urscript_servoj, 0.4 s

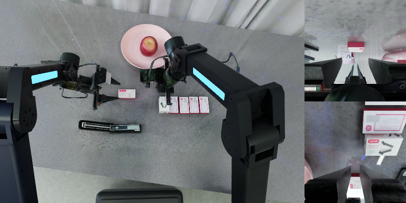R joints 17 136 101 -48 -18 -72, 431 -55 60, 0 34 -94, -100 -1 0, 14. L joints -1 144 89 -31 61 87, 426 102 43, 2 -88 -48, 100 2 -1, 56. Camera 150 7 715, 33 -6 -94, 0 -100 6
servoj([0.3016, 2.3783, 1.7647, -0.8309, -0.3068, -1.2599]) # right
rq_move(213) # right
servoj([-0.0103, 2.5099, 1.5481, -0.5473, 1.0724, 1.5253]) # left
rq_move(86) # left

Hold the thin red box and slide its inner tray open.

servoj([0.3004, 2.3755, 1.7618, -0.8261, -0.3430, -1.2570]) # right
rq_move(214) # right
servoj([-0.0108, 2.5105, 1.5491, -0.5461, 1.0732, 1.5248]) # left
